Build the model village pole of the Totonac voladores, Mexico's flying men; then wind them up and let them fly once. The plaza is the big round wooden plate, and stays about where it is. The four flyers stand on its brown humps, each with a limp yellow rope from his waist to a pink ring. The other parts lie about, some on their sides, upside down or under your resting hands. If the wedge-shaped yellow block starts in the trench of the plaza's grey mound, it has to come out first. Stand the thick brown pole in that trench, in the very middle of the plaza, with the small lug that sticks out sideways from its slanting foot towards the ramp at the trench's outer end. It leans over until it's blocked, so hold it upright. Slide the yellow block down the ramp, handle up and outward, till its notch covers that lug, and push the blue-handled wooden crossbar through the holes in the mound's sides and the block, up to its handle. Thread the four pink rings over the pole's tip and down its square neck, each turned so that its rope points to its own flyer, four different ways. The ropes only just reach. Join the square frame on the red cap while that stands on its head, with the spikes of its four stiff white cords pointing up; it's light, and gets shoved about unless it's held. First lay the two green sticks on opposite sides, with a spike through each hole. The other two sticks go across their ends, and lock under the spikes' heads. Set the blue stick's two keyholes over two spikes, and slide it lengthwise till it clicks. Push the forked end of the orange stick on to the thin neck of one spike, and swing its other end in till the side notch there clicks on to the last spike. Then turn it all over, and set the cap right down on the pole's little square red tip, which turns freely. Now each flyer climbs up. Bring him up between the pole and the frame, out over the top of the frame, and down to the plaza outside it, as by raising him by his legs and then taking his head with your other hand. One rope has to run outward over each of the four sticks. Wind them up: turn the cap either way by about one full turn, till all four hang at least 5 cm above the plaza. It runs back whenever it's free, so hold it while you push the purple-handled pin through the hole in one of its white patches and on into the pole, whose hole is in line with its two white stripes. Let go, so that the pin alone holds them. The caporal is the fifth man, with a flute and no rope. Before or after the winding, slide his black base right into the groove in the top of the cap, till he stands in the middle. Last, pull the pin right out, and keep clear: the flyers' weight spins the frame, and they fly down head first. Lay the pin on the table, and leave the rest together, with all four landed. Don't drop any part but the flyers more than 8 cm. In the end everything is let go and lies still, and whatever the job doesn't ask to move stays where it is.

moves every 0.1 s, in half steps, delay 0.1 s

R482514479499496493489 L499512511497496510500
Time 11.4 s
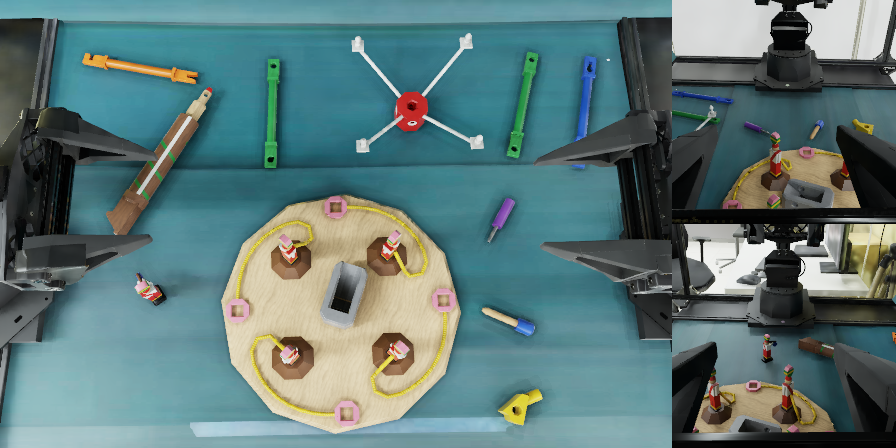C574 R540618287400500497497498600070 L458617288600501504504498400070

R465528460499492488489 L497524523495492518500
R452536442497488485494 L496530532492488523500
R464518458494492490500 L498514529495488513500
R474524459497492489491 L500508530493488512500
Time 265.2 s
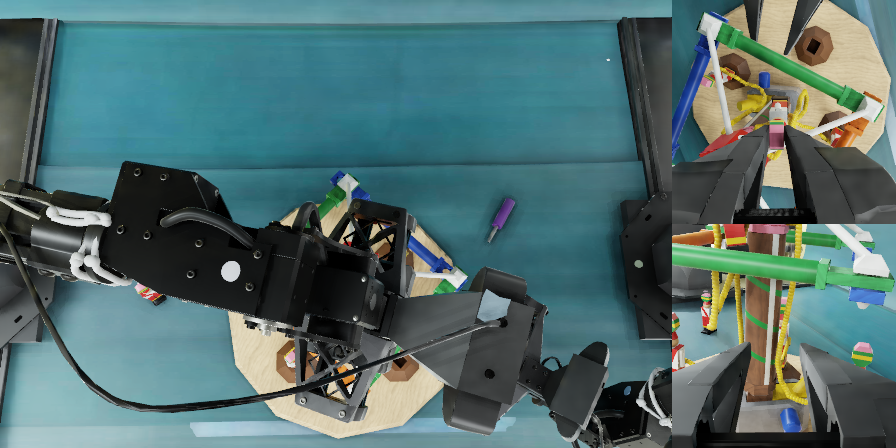C574 R520660270411492544544495589029 L509624263536593505477514404008

R513504568501456489500 L488454484499480481500
R513508568502456488500 L502470476499490481500
R514508567502454488500 L517480468499498481500
R517510566502454488500 L535492453499508481500
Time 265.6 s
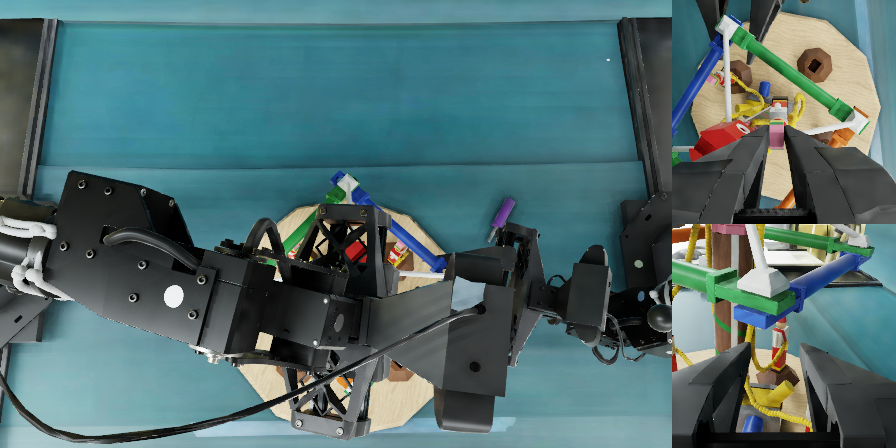C574 R520659281402496518518494598029 L509619261545589509490515402008

R519510565502456488500 L544502444501514482500
R520516559503454486500 L547526443509520491500
R519522553501454485500 L539542448518526501500
R520530543501452485500 L528552456525528509500
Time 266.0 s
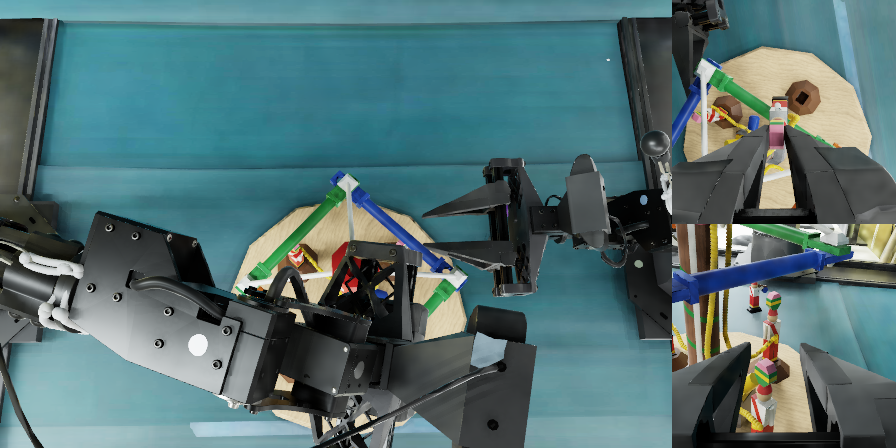C574 R522659293400502491491493599029 L516622254550586507483518403008

R515534535500452487500 L521556466527528513500
R512548525499454486505 L513556471530526516500
R509558516499454486505 L513558473530526516500
R508566507498454487500 L513558471530526516500
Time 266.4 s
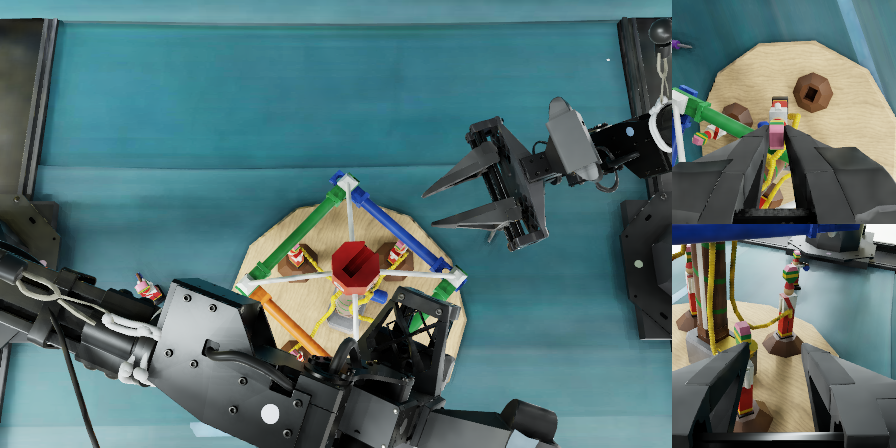C574 R524664299407509464463493593032 L519634250543589514465531412008

R508570502495456488500 L513558473530526516500
R505570498495458488500 L511562472526522512500
R503568495497460489500 L507566474522518510500
R503552495496472491500 L505548478515514506500
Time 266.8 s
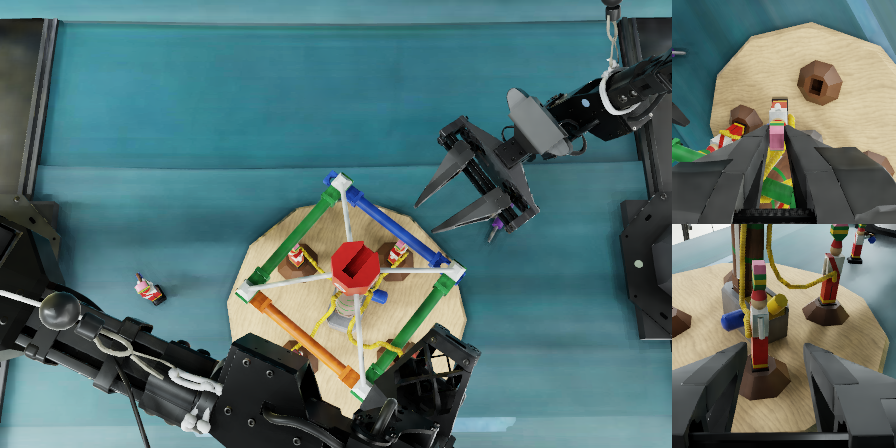C574 R524675299422514439438496579033 L521647248535590524450540423008

R491540486495482493500 L503546481508508502500
R484532480496488495500 L501546485
R480528473496490495500 L499548486
R484522475496492495500 L499538488
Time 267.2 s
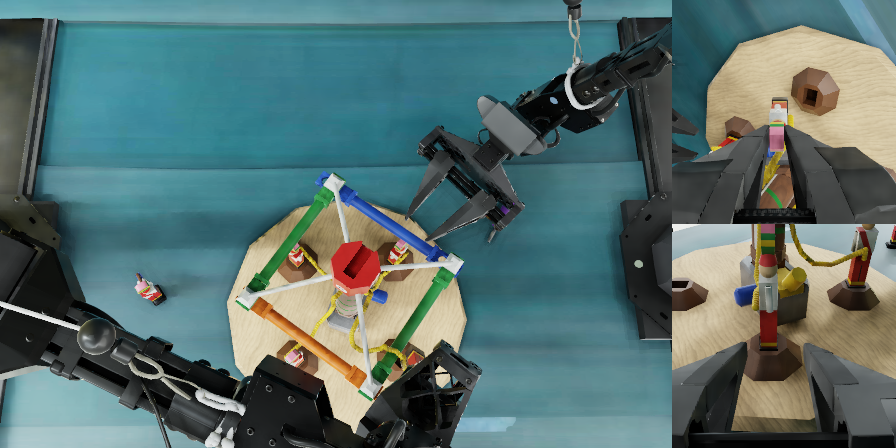C574 R523681297430516430429498571033 L522656247534590527446542428008

R491516486496496495500 L498530487
R497510496 L497526489
R501508498 L496522486
R501508498 L496518486
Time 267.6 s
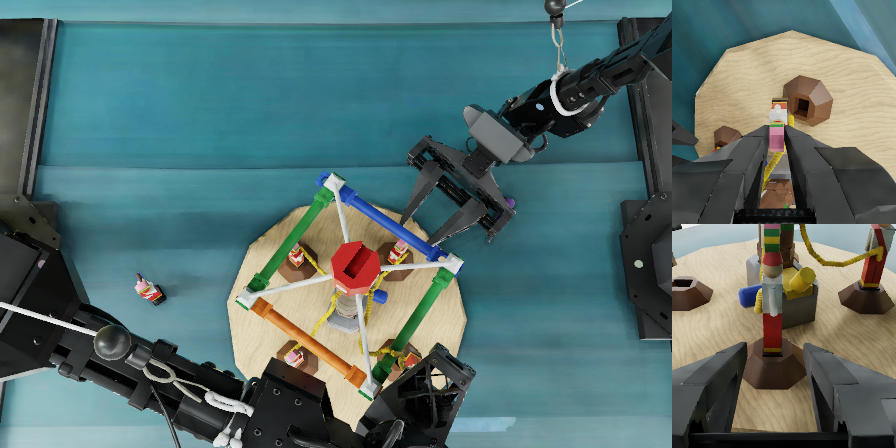C574 R521683295433516428427499568033 L522662247534590527446542428008

R501508498 L497518489
R500506500 L497516485
R500504500 L496518486
L498514487
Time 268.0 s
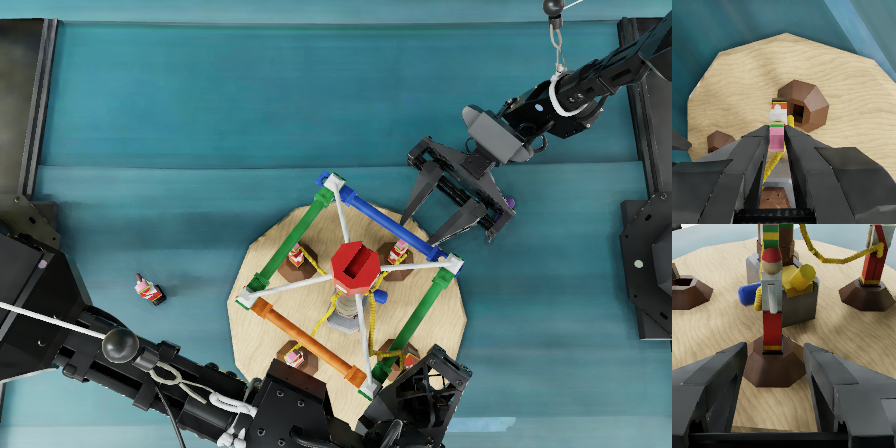C574 R521683295433516428427500568033 L522665247534590527446542428008

L498508487
L496504486
L495504488
L495506488
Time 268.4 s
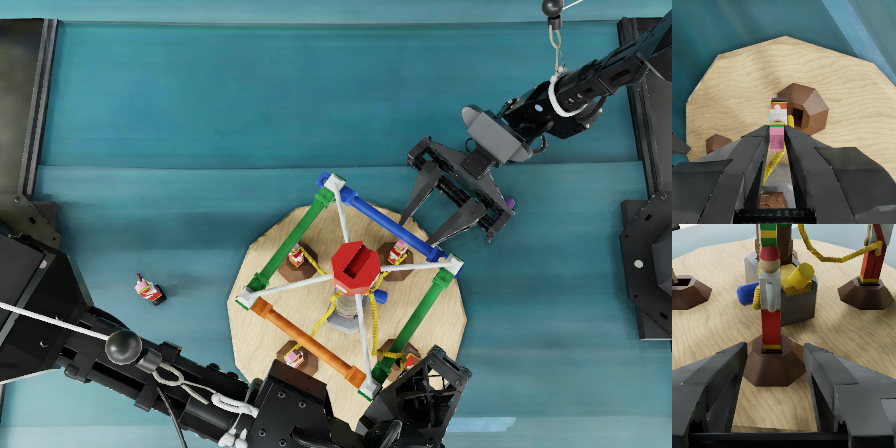C574 R521683295432516428427500569033 L523666247535590527446543428008

L495504488
L495504488
L495504488
L496502491
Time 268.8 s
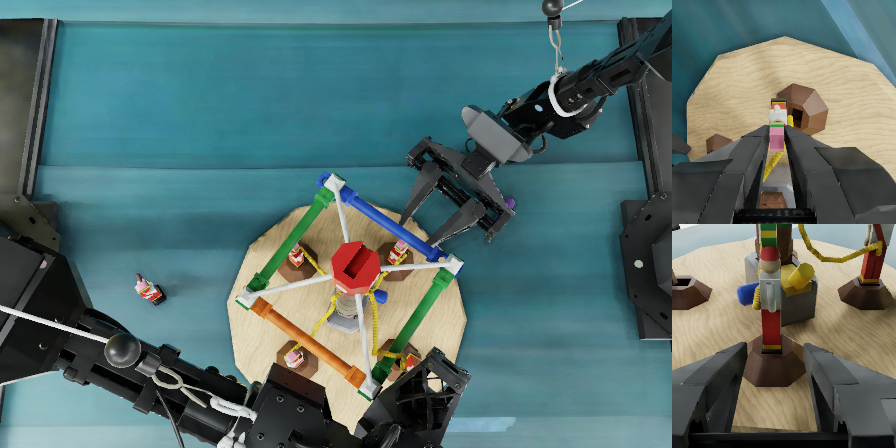C574 R521683295432516428427500569033 L522666246535589528446544428008

L497502494
L497500496
hold
hold
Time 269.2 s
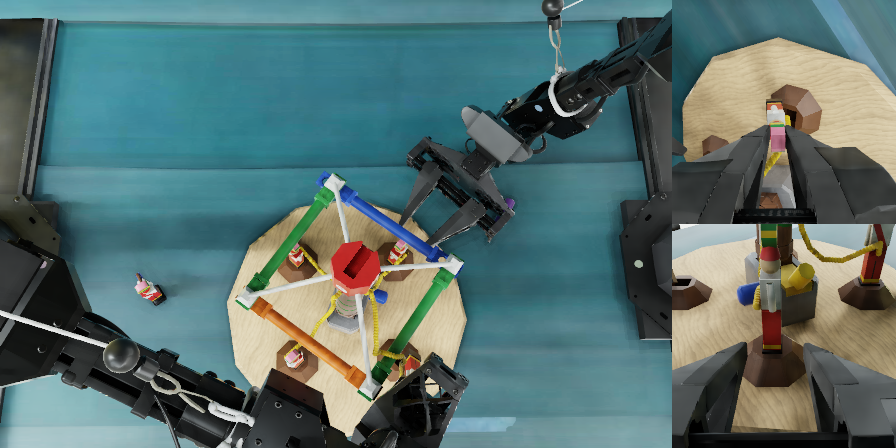C574 R521683295432516428427500569033 L522666245535589527445544429008

hold
R490504485 L502498501498500499526
R479508471501496498500 L502498501498500499526
R478510465 L503496504501500498517
R477506471 L503494506
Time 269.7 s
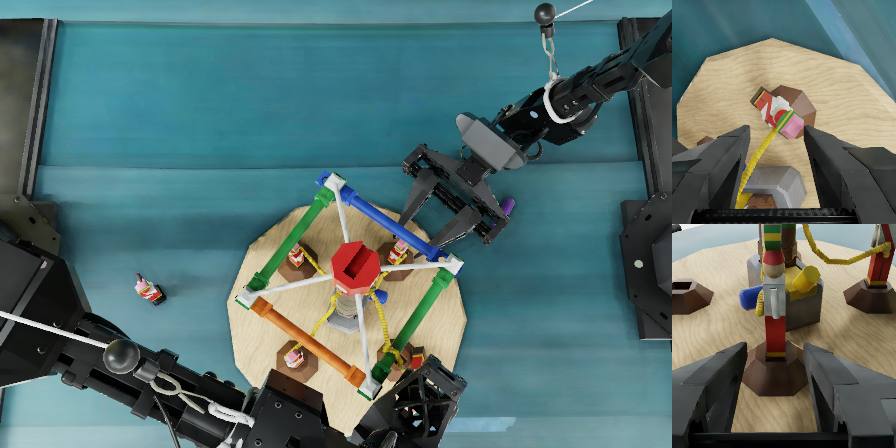C574 R519684291433516427426501568033 L521667245535590526445542428032

R480504487 L501468489
R483502493 L501444473
R489500499 L502446471
R490498501 L516442488495510497500
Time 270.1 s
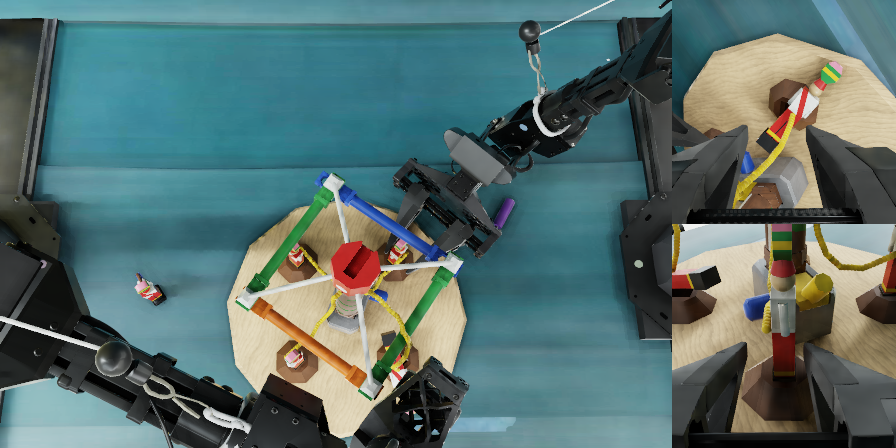C574 R517685288434517427426502567033 L521662243534590528446543428034

R492500502 L529436509490518497500
R492500502 L540426526488520496500
R495500502 L545418538488520493500
R496500503 L546412541486520492500
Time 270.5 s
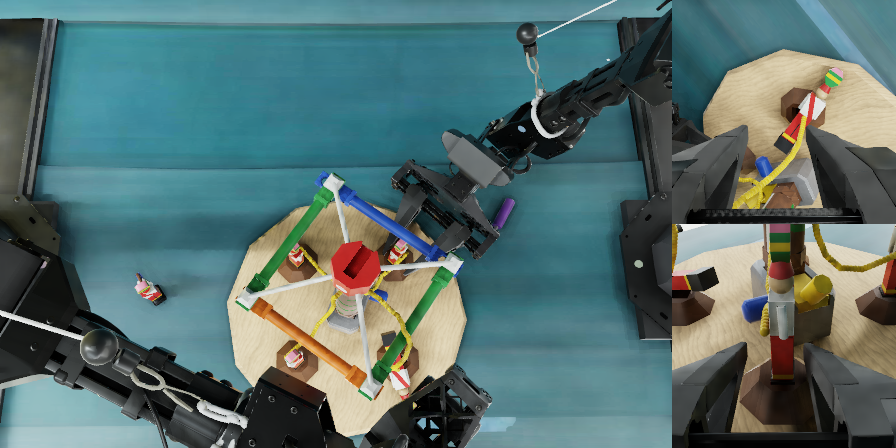C574 R516685288434517427426502567033 L524654242537591519437540433034

R495498504 L542414536486522492500
R495498504501500503472 L537418536487524491495
R496498503501500503472 L535424540490526490495
R499500502502500501485 L529436539491522491500
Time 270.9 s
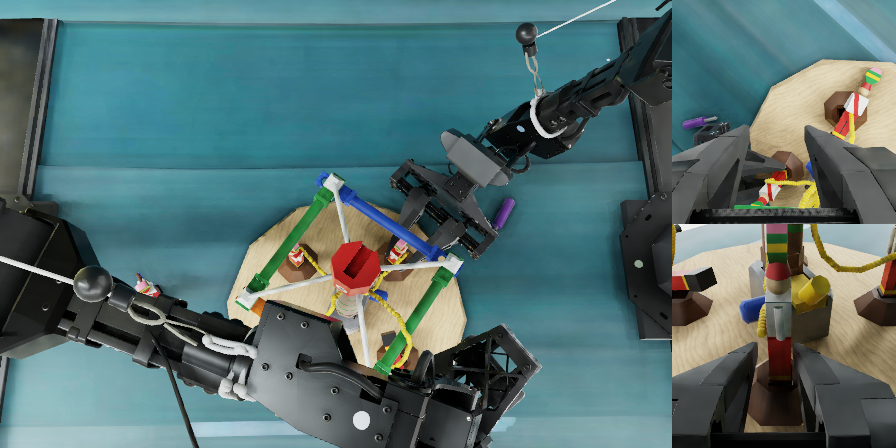C574 R516685288434517427426501567016 L530640248542590507428538441031

R501500498500500500494 L518444551493522492500
R501500498500500500494 L507446563494524494500
R501500498500500500494 L502440567494524494500
R501488498 L495428577495524493500
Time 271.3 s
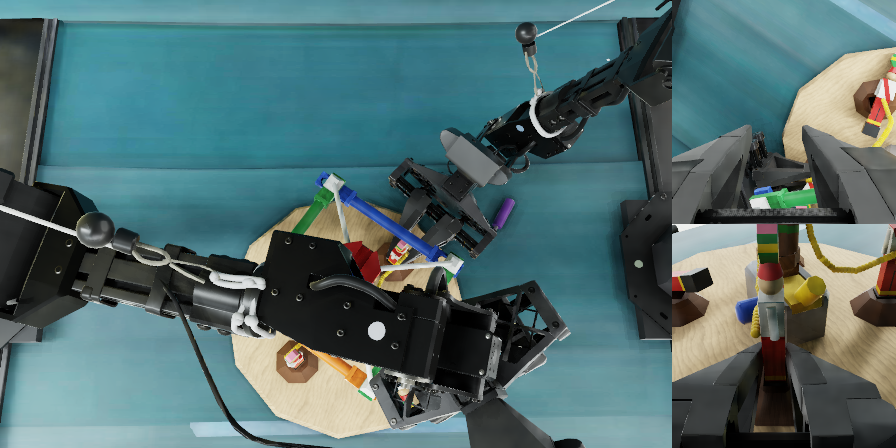C574 R516685288433517427426501568012 L533634255543590497420537453029

R503476499 L489422576494524490500
R501466498 L486420572494524490500
R500460500501498503490 L484426576496524491500
R501458498 L485432574497528489500
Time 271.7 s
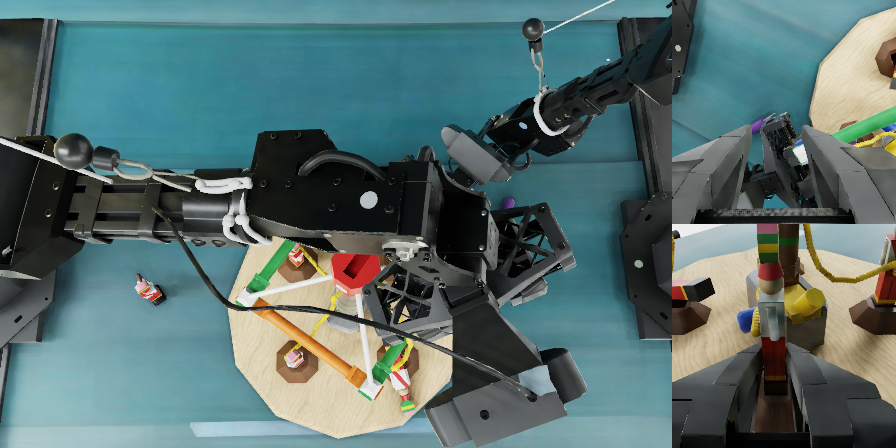C574 R516682288434517427426501567012 L531626267543590489414537466029

R501458503500498500490 L486428572498526487500
R501454494492486498490 L477440567495530488495
R499452488484474496490 L467454564493534492495
R496462482481466497490 L456482551488536501500
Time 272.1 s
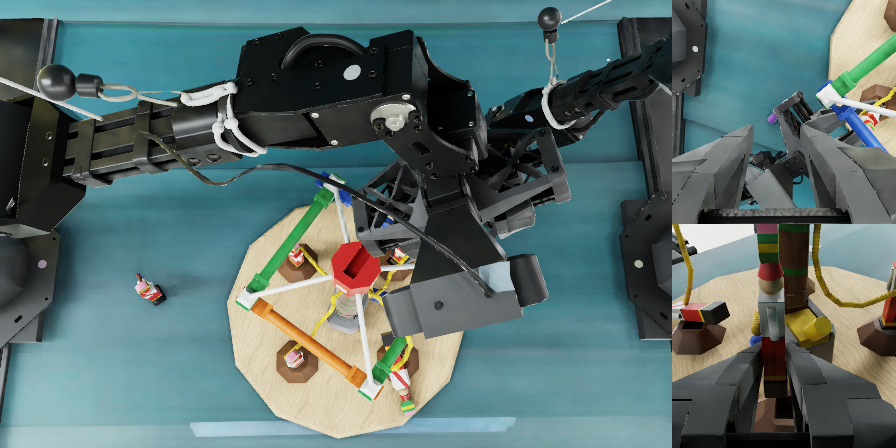C574 R516676287439515423422506563012 L528620279543588480410540483026

R495472477481464497490 L450510539486536509500
R495488468481464494490 L446528523484536512500
R494492465479464493490 L443534512485534515500
R493488467478464495490 L442540510484534516500
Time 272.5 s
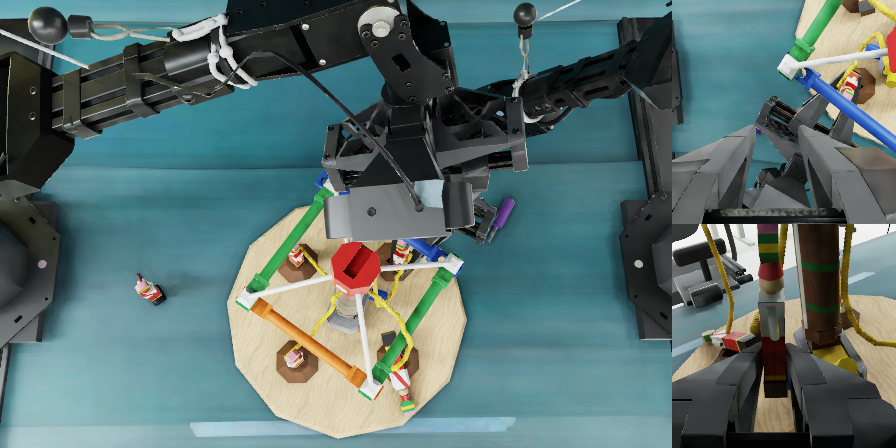C574 R516672282457507410411515543012 L520624286531589466406533502025

R493486471480466496490 L448540508485532515500
R494490481488476498490 L462524507488522509500
R495476488492484498490 L478520499491512504500
R495464493494490499490 L486522492495508502500
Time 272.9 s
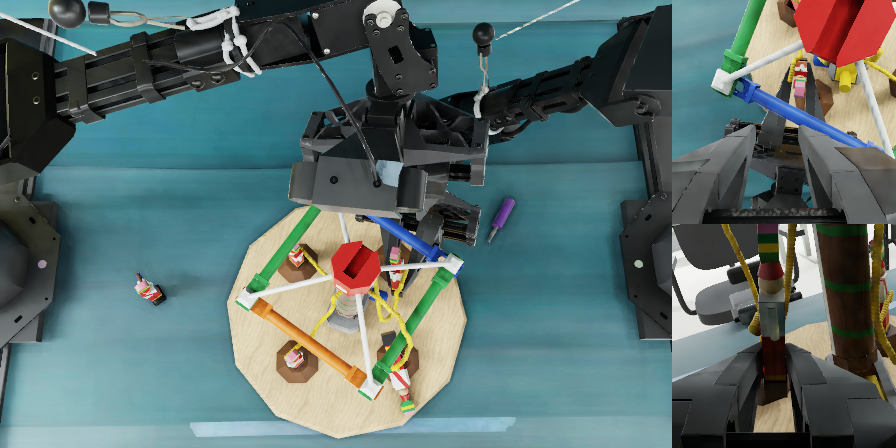C574 R516671276475498403406523524012 L513632287516589457404524516025

R494460494495492502490 L490520490496508500500
R495466497498494504490 L494506490496506498500
R495464502 L497494494
R495462502 L497488494
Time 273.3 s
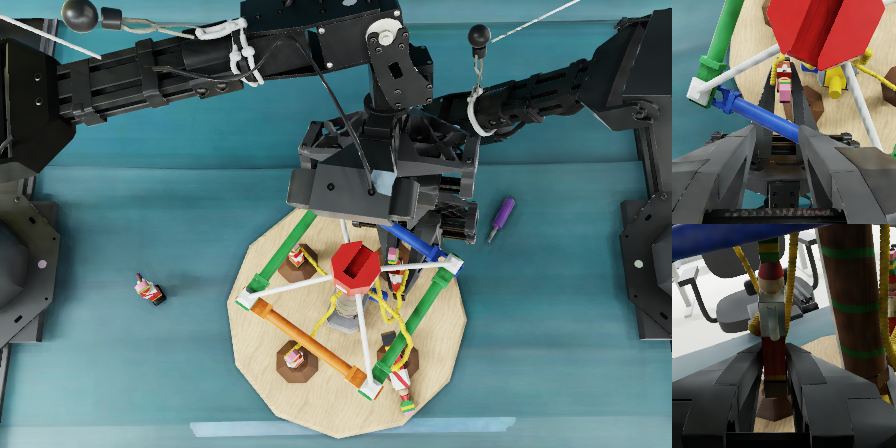C574 R516668275479495402405526519012 L512637286513589455404523518025

R495462502502502505490 L497486494
R495464502 L497484494
R495466502 L497484494
R496464503 L498488495
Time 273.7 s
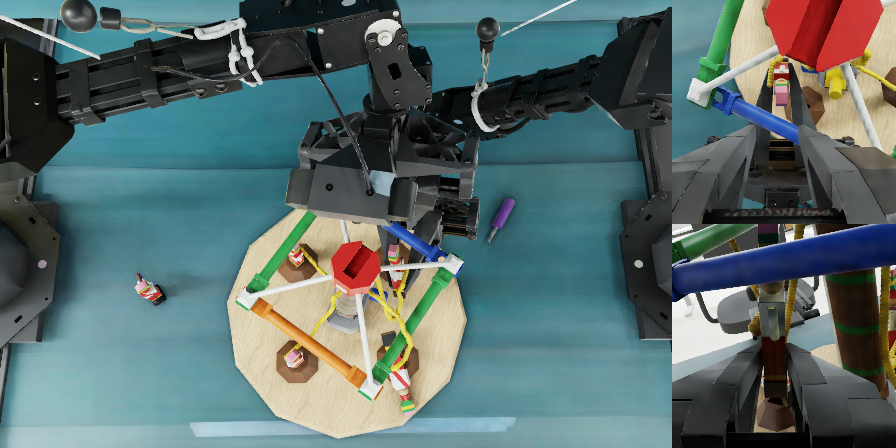C574 R516664275480495402405525518012 L511637286513588455405523518025

R497466501 L499494497
R497474501
R497478501
R497482501
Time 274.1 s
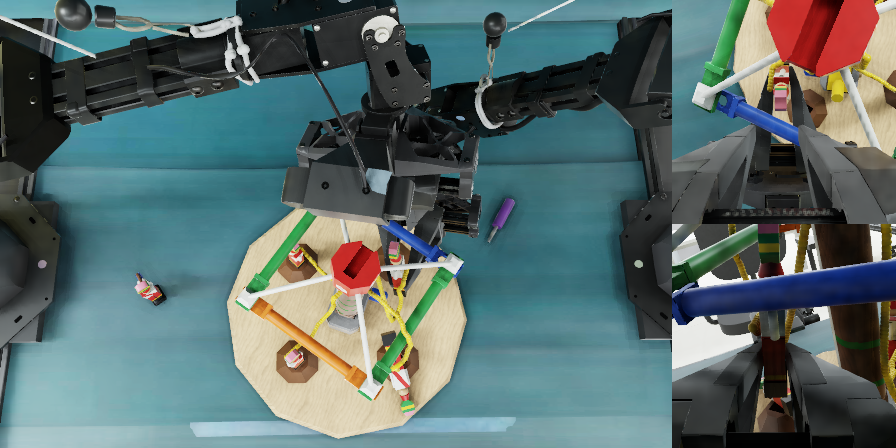C574 R515662275480496402405525519012 L511636286513588454405524519025

R497482501
R496482503
R496482503
R497486501
R497492501
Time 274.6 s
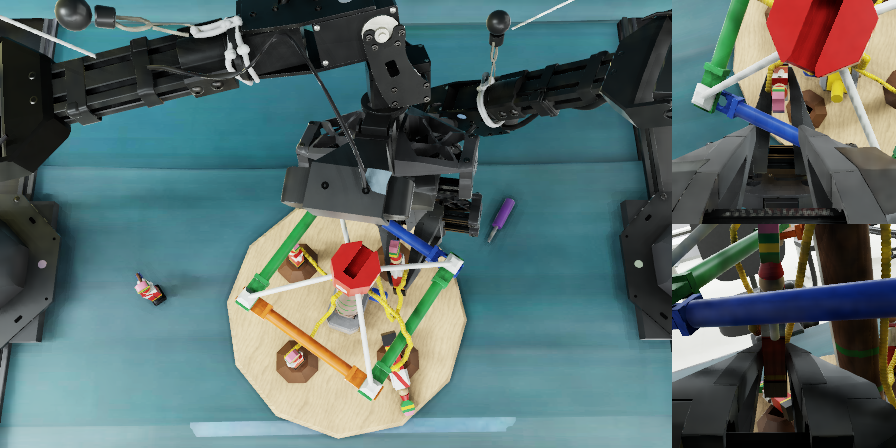C574 R515660275479495402405524519012 L511636286513588454405524519025

hold
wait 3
L501510494499500502500
L503520490
L503528486497500505500
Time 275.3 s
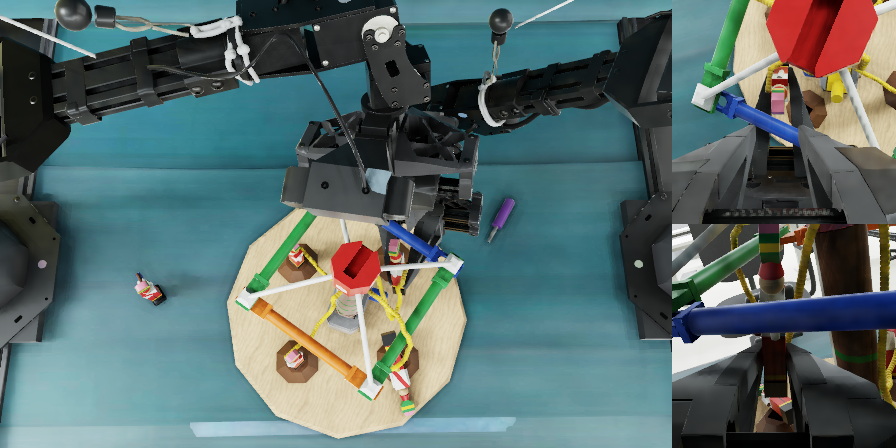C574 R515660276479495402405524519012 L511636286513588454405524519025

L501526485
L500528487
L500534487
L500536487
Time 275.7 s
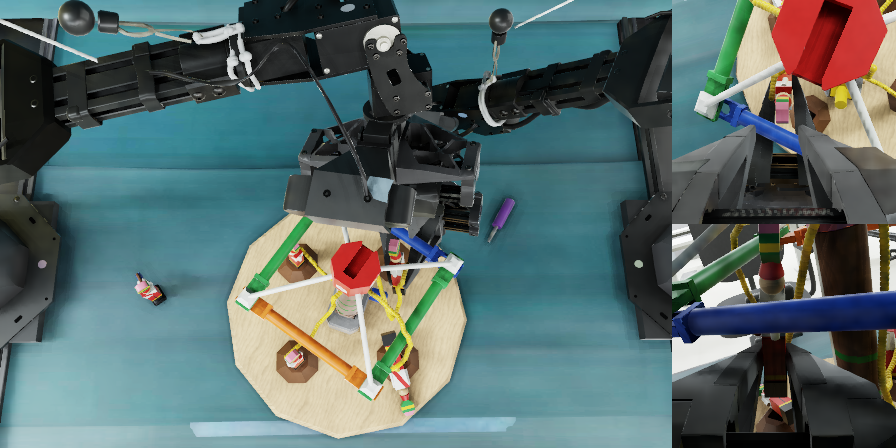C574 R515660276479495402405524519012 L512637284514587453405525519025

L500534487
L499530488
L499530488
L499528493
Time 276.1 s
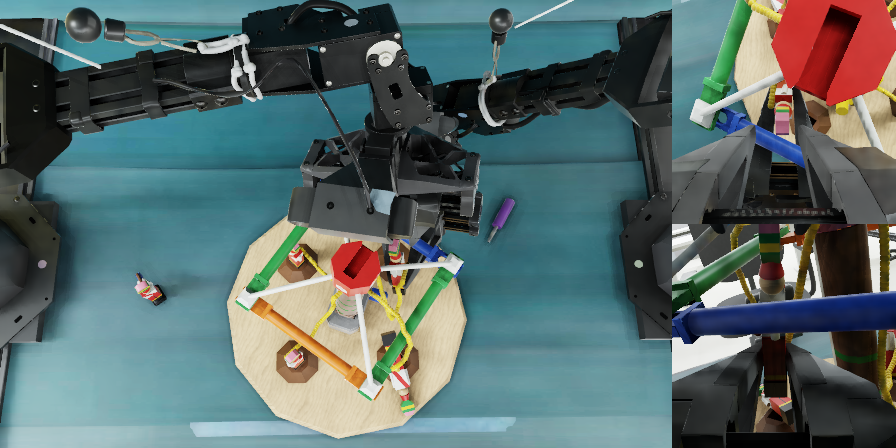C574 R515660276479495402405523519012 L512640283513587453405524518025

L499524493
L498522495
L497522494
L498522495500502504481
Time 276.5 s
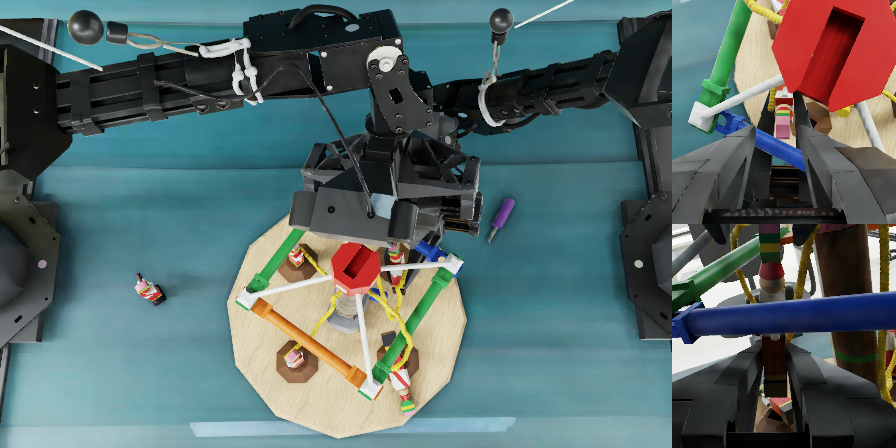C574 R515660276479495402405523519012 L512640282514587453405525518025

L498520495500502504481
L497518496500500504492
L500516496
L502514496
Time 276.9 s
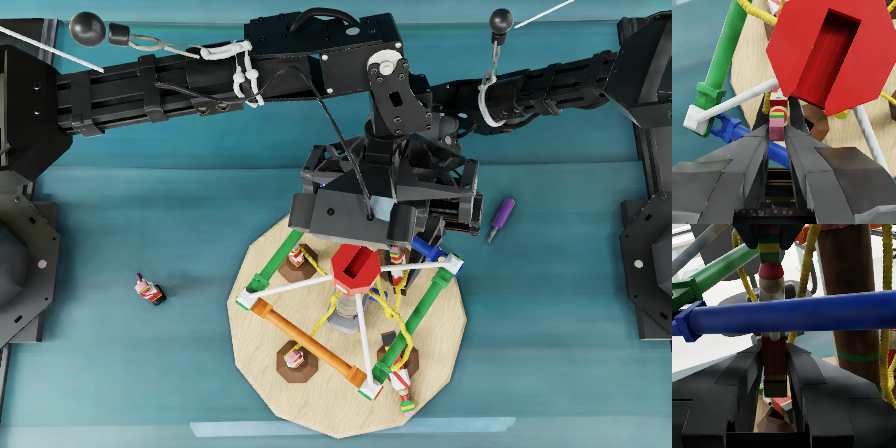C574 R515660275480496402405523519012 L512641282513587453405524519008

L501514498
L501514498
L500512496
L501514498
L500512496
L501512498
L501512498
L500512496
L501512498
L501512498
L501512498
R500500500499500502514 L501512498
R500500500500500500514 L502512496
R502500501500498500510 L501512498
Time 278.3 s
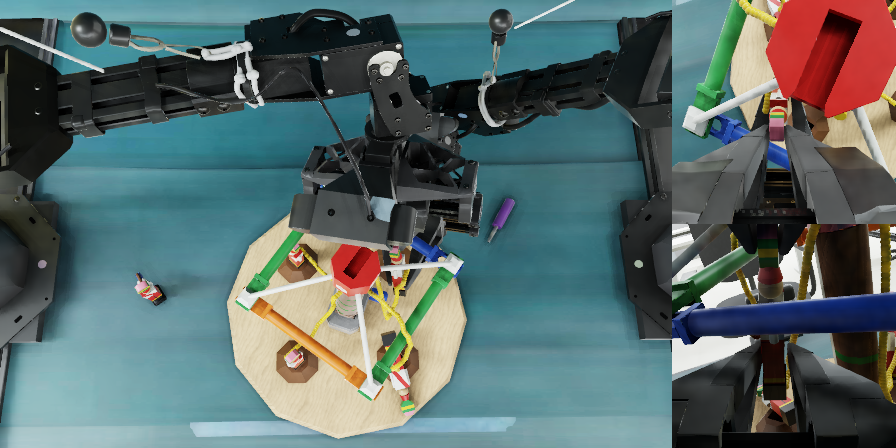C574 R515659275479495402405523520019 L512642282512587453405524519008

R504504500 L498504499
R504504500
R503504499
R503506499 L501496503
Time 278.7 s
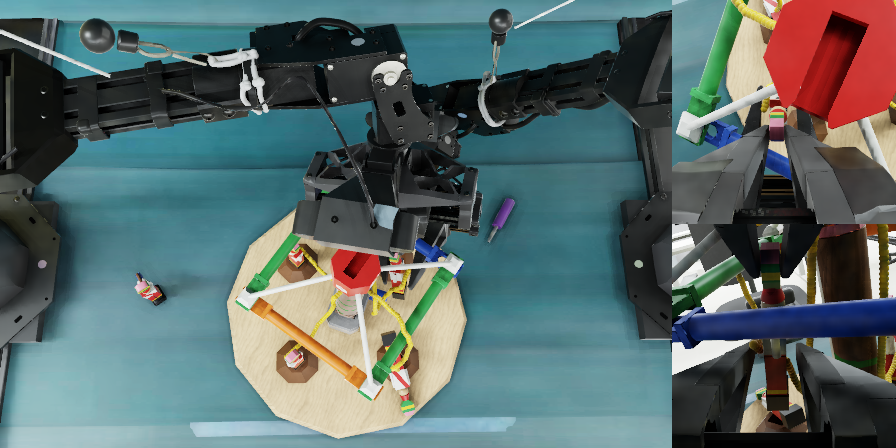C574 R515659275479494402405523519024 L512643281511588453404522519008

R502504501 L501498503
L501496503
L501496503
L501496503
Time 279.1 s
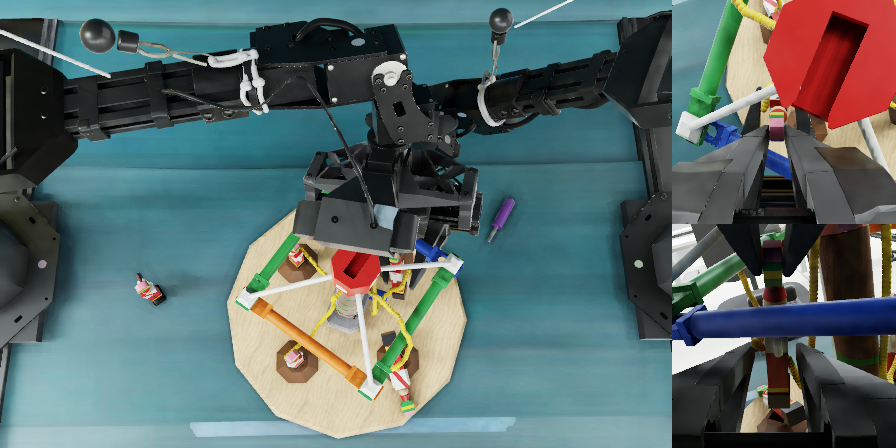C574 R515659275480495402405523519024 L512643281511588453404522519008

L501496503
hold
L502496501
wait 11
R505504521500502500500 L487474507499504493500
R510504544498504499500 L474446511501506485500
R511504547 L473442513501504485500
